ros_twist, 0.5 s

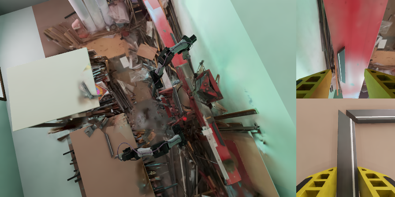R -567 -281 -20, -62 4 -78, 2 100 3, 27. L 318 451 138, 10 22 -97, -99 0 -11, 47. Camera -248 -97 1397, 7 17 -98, 93 -36 0

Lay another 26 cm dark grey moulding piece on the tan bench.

right_twist: {linear: {x: -0.021, y: 0.012, z: -0.041}, angular: {x: 0.00, y: 0.00, z: -0.01}}
right_gripper: {position: 0.000}
left_twist: {linear: {x: 0.046, y: 0.105, z: -0.035}, angular: {x: 0.10, y: -0.02, z: 0.05}}
left_gripper: {position: 0.047}
